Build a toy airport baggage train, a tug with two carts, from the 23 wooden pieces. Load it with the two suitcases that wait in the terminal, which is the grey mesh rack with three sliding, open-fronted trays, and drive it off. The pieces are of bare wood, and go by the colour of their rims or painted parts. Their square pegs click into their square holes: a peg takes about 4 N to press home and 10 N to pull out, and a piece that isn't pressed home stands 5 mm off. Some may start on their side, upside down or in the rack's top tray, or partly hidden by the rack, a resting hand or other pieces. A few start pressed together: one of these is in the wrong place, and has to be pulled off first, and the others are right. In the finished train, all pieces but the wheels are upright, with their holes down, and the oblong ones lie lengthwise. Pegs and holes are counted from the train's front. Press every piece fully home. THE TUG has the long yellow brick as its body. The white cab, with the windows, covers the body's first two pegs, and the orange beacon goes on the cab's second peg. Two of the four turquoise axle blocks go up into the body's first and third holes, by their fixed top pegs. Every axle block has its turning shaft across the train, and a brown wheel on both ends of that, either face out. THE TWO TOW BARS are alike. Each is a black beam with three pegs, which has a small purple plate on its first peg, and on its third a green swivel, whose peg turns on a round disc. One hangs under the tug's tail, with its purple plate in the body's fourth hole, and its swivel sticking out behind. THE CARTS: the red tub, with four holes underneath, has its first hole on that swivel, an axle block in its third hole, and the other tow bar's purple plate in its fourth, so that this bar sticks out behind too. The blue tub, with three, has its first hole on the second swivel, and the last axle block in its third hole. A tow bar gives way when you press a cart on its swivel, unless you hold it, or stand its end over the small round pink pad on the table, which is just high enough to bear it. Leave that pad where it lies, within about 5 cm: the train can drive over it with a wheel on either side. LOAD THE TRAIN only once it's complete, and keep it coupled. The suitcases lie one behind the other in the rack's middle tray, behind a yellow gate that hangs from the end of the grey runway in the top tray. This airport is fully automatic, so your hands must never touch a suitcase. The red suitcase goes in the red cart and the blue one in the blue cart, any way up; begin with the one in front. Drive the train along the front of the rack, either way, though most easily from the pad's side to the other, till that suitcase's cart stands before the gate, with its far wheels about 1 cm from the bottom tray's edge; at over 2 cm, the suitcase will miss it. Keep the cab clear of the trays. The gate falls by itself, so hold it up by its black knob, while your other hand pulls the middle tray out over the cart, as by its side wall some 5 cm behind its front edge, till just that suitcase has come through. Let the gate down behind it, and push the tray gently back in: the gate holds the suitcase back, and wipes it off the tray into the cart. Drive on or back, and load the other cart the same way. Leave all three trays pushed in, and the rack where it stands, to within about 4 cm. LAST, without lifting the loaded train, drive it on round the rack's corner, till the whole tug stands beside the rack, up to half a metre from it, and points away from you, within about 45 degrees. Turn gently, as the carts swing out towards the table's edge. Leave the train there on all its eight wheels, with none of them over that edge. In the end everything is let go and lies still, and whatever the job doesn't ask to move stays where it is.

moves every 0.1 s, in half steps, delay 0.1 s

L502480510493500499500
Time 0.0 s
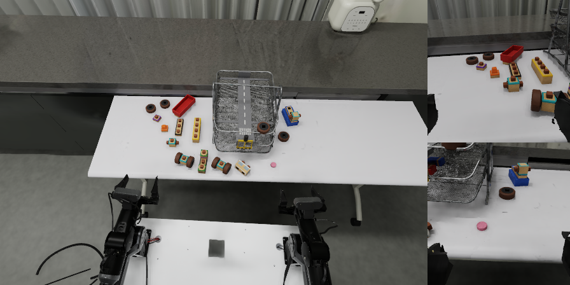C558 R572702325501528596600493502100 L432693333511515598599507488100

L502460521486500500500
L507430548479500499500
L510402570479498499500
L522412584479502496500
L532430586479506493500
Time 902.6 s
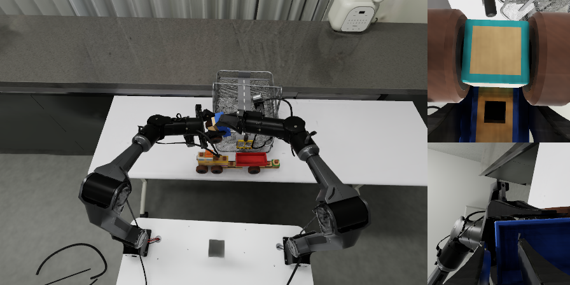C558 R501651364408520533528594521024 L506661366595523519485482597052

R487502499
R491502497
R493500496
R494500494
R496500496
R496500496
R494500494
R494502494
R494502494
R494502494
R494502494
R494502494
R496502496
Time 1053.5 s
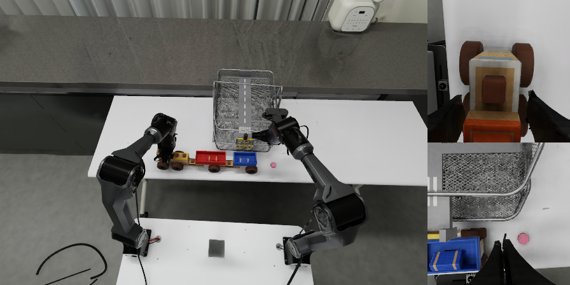C558 R551689369502591541600500495000 L448716368486599501507500600053

R501502493
R501502493
R501502493
R503502494
R503502494
R501502496
R501502496
R501502496
R501502496
R501504496
R500504497
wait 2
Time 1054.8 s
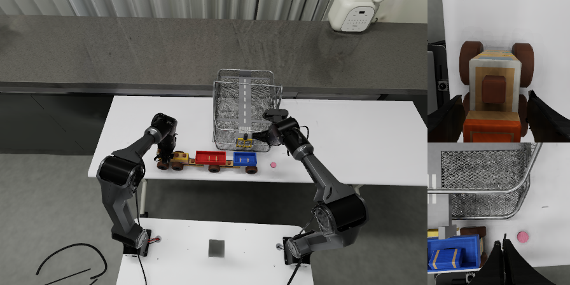C558 R551689368502591541600500495000 L448716368486599501507500600053

hold
L501500501500500500464
L501500501500500500464
L500498500500500500478
L501498501500500500487
L501500501500500500487
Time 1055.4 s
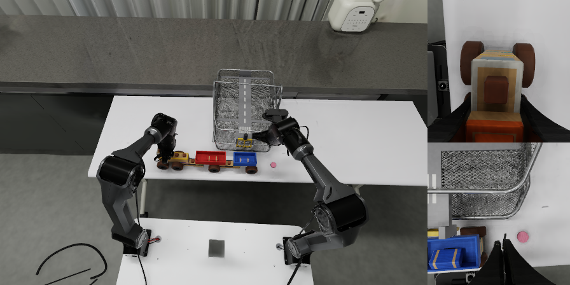C558 R551689368502591541600500495000 L448716368486599501507500600031

L500500503500500500487
hold
L501500501
L501498501
L501498501
L494500506500504500490
L488498510500510500490
L479498519501516499490
L474498528500520500490
L475496535500524500490
L477496539501526499490
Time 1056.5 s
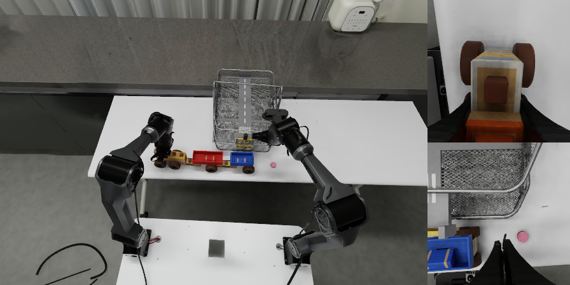C558 R551689368502591541600500495000 L445716370487599502513500599031

L478496540503526500490
L480494542503526500490
L483494544503524500490
L484494546504526498490
L484494546506524500490
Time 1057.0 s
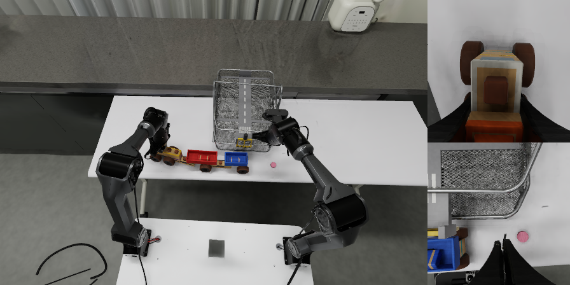C558 R551689368502591541600500495000 L440716377487599503530501595031

L484492546506524500490
L486492547506524500490
L486490544504522498490
L491490536504516498490
L495492531504514498490
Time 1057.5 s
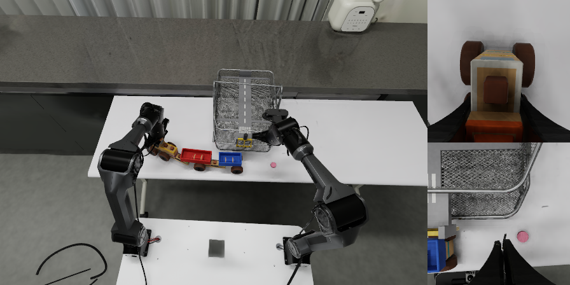C558 R551689368502591541600500495000 L436716383487599505545501589031

L499492527504512498490
L499494527504512498490
L499494524504510498490
L499496524503512497490
L499498527503512497490
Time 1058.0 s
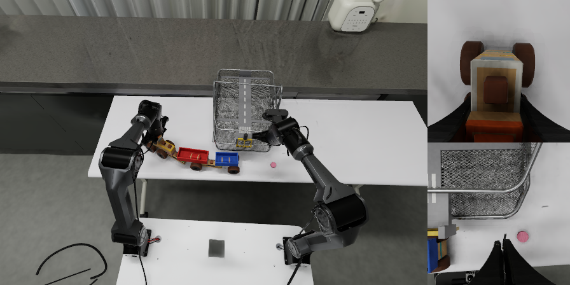C558 R551689368502591541600500495000 L434715387487599506552502585031

L502498524503512497490
L506498520503506497490
L509498514
L510498510
L512500508
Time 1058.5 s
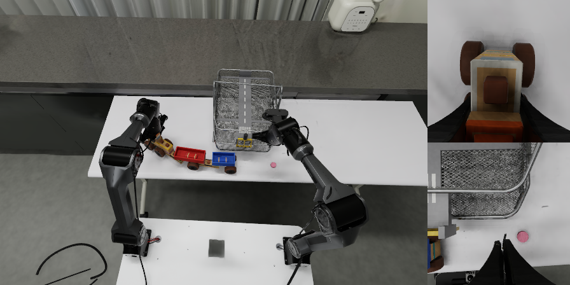C558 R551689368502591541600500495000 L432715389487599506556502583031

L513500510
L513498510
L513498510
L512500508
L512500508
L513498510
L513498510
L512498508
L513498510
L513500510
L513498510
L513498510
L512500508
L512500508
L513498510
L513498510
L512498508
L512498508
L513498510
L513498510
L513498510
L507500507
L501500501501500499490
L499500501
L500500503500500500522
L501500501500500500522
L504498501501500499514
L503494503
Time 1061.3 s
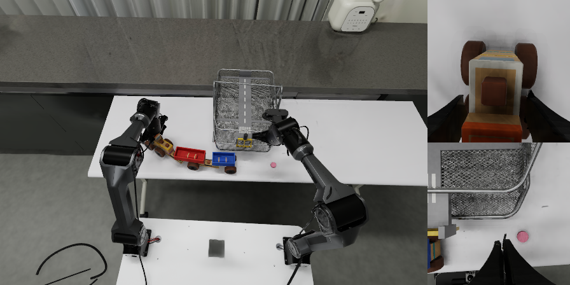C558 R551689368502591541600500495000 L432716389487599505556503583050

L503492503
L503492503
L504492501509502505500
L503492500514502511500
L503490500520502519500
L503486503526502528500
L502486504528502532500
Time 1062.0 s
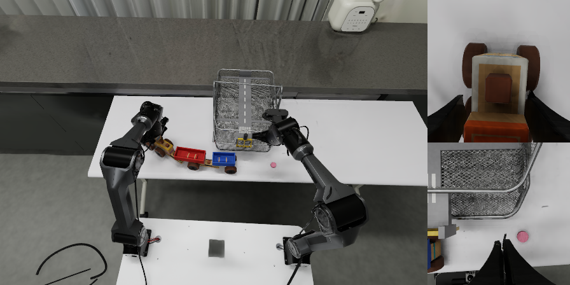C558 R551689368502591541600500495000 L432717388480598510556503583051

L499484507529504533500
L499480510528504529500
L497478511525504526500
L497478511517504517500
L497478509513504510500
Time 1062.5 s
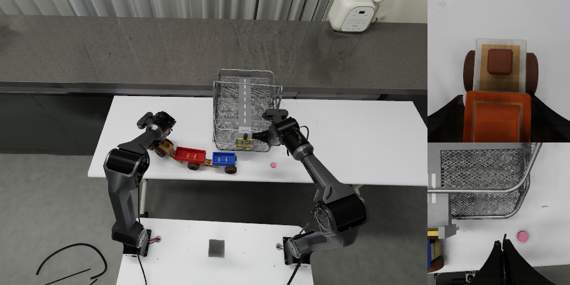C558 R551689368502591541600500495000 L432718388462590523556502583051

L497480506509504505500
L497480506507502504500
L499480507504504504500
L499480507504504504500
L499480507504504504500
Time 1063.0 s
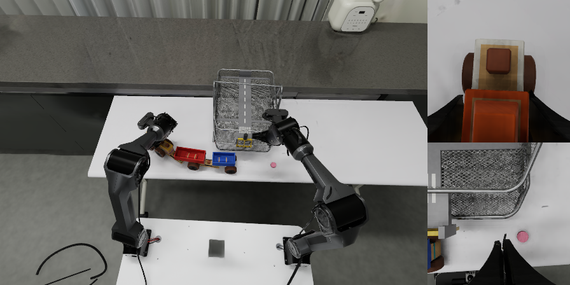C558 R551689368502591541600500495000 L432718388461588525556501583051

L499480507504504504500
L497480506504504504500
L499480507504504504500
L499480507504504504500
L499480507504504504500
L499480507504504504500
L499480507504504504500
L497482506504504504500
L497486503
L497492500
L497496500
hold
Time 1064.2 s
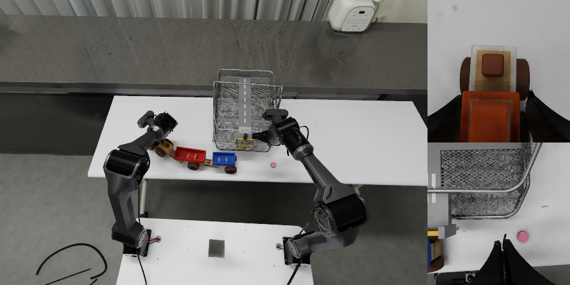C558 R551689368502591541600500495000 L432716389460587528557500582051

hold
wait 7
L500500497500500500466
L500500497500500500466
L499502499500500500480
L500502500499500499487
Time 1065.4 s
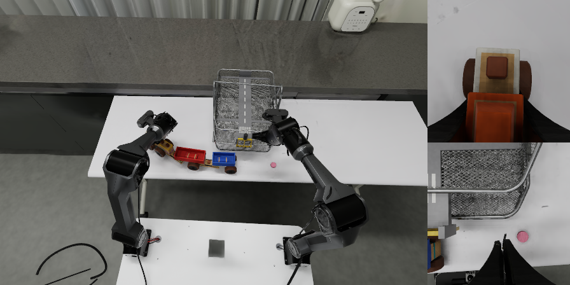C558 R551689368502591541600500495000 L432715389460587528557500582031

L500502500499500499487
L500502500500500500487
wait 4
L496502510499506499490
L491502521500510497490
L490500534501518499490
L488500547501524499490
L491498553503528497490
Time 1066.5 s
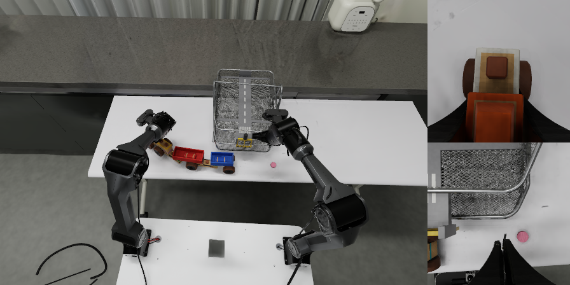C558 R551689368502591541600500495000 L430715391461587529562501579031

L497498555504530496490
L499498557507530496490
L500496561507530496490
L499494565507530496490
L497492569508530494490
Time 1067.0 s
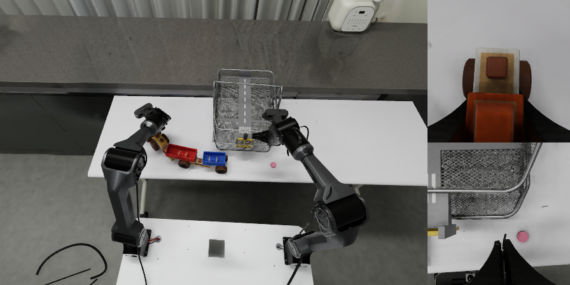C558 R551689368502591541600500495000 L427715400466587535576503565031

L499492571510530493490
L502490574510530493490
L505486576511530494490
L508484576511530494490
L510482576513528493490
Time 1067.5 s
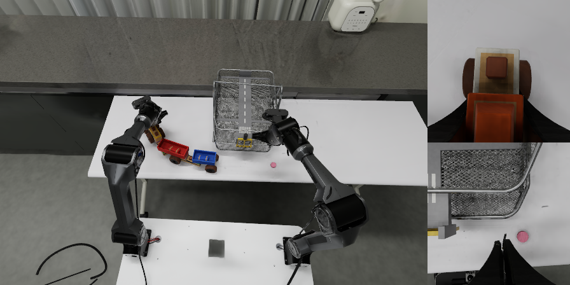C558 R551689368502591541600500495000 L423715410472588539585504552031

L509480578514524491490
L502478576515516493490
L499476574515510493490
L504476556514504491490
L504480548511502491490
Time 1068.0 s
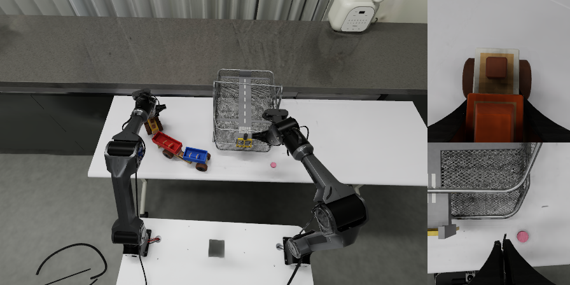C558 R551689368502591541600500495000 L420715421477587543591503542031

L504482545510502493490
L502484544510502493490
L502486541511502491490
L506486531511502491490
L508488527510502493490
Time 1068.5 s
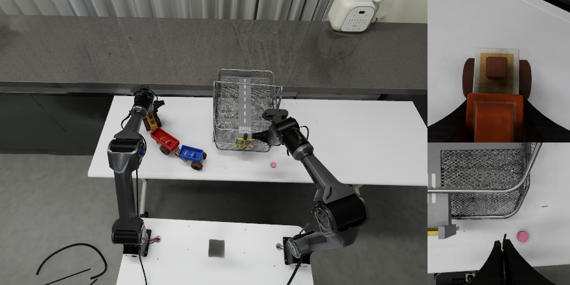C558 R551689368502591541600500495000 L418715427477588543591503542031

L508492527508502494490
L505494530507502493490
L504498531507500493490
L506498525507500493490
L509498520507502493490
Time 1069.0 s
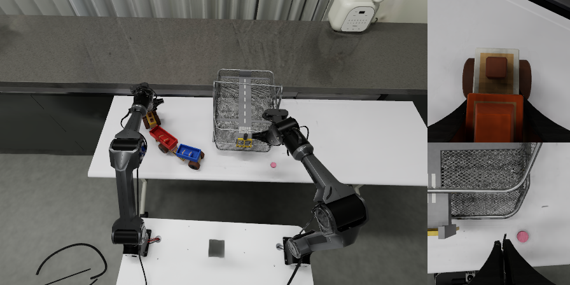C558 R551689368502591541600500495000 L417715429477588542591504542031

L512498514507502493490
L512498514507502493490
L512498514507502493490
L512498514507502493490
L512498514507502493490
L512498514507502493490
L510498512507502493490
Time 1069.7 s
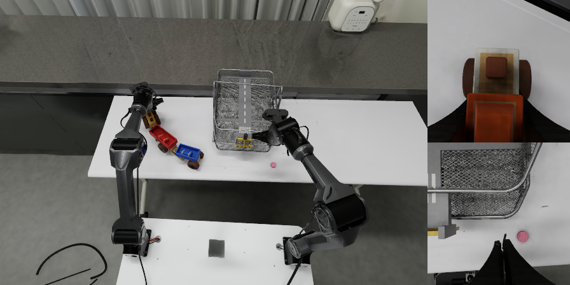C558 R551689368502591541600500495000 L417715430477588542591503542031

L512498511507502496490
L512498511506502497490
L514498508
L514498508
L514498508
L514498508
L514498508
L512498508
L513498507
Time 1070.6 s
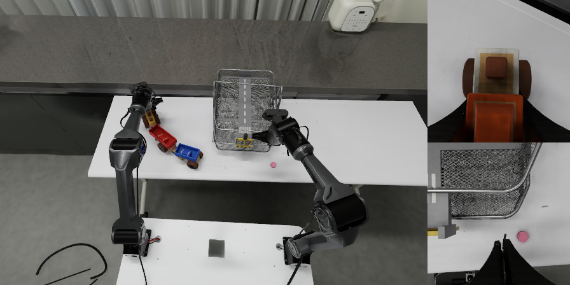C558 R551689368502591541600500495000 L416715431478587543591502541031

L511498505
L511498505
L506498503501500499514
L500496500500500500500
L499496499500500500523
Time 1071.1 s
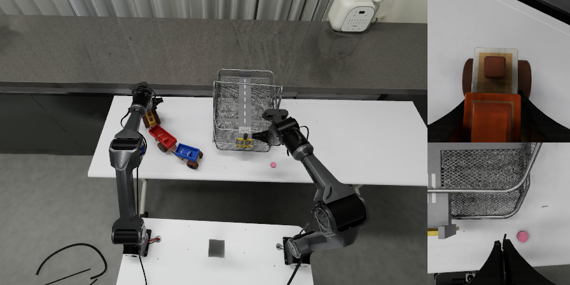C558 R551689368502591541600500495000 L417716431479588543591501541038

L490486496501498501515
L489484497501498501507
L486480498
L484478499
L484478499
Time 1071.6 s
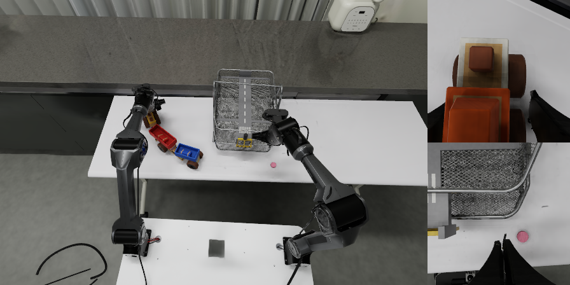C558 R551689368502591541600500495000 L419718431480588543592501540057

L487464496
L490452496
L495426485
L498404473
L498388462
L496378458
L480394442
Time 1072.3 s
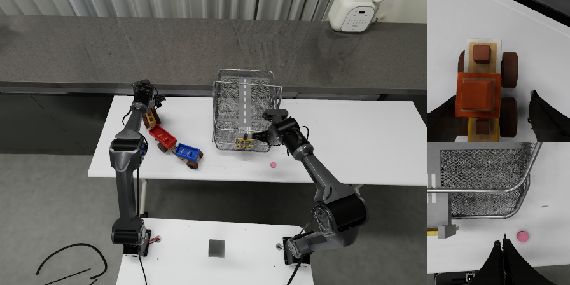C558 R551689368502591541600500495000 L421708428481588543592501540057

L467416427
L462442430
L456456430
L452460426
L450460422
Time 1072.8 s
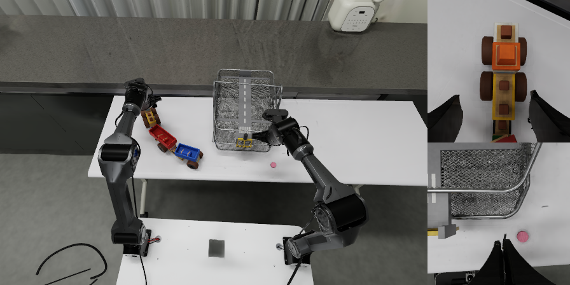C558 R551689368502591541600500495000 L420697415481588543592501540057

L449460421502496504500
L450462419
L451468421
L451472421
L453474419
